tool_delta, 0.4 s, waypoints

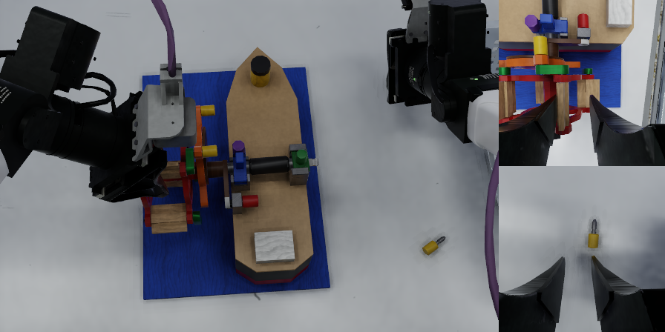R 226 812 461, -15 71 68, 98 3 18, 29. L -94 685 261, 74 67 1, 7 -6 -100, 32. Camera 860, 1 93 37, 100 -1 0

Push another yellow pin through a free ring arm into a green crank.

R503519498492501504501 L516494492505504505501
